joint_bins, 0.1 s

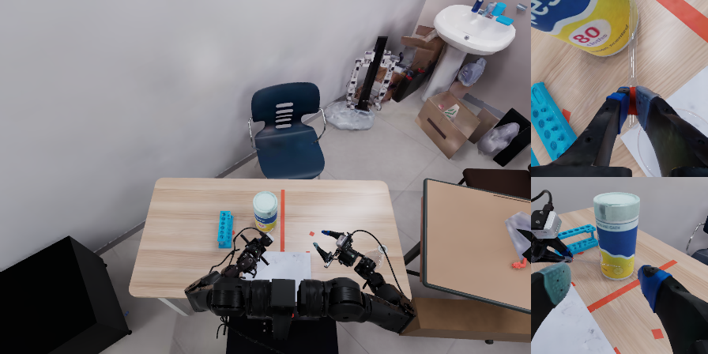R joints -8 61 -26 92 31 31 34, 270 -141 230, 59 80 -6, 80 -59 0, 56. L joints -12 -38 54 96 -11 12 36, 303 99 93, 69 -21 -70, -61 -68 -40, 4. Camera -186 32 1369, 54 3 -84, 3 -100 -2

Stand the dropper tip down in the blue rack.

128 128 128 128 128 128 128 156 125 120 131 136 134 122 134 0
